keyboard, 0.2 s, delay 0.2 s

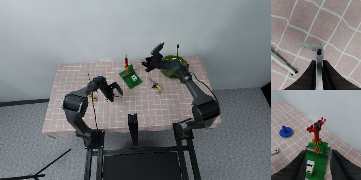R 50 707 565, -67 50 55, 64 1 77, 32. L -189 948 434, 16 99 -1, 49 -9 -87, 7. Camera 1011, -2 89 46, 100 2 0

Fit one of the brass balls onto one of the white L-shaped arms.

L> x7
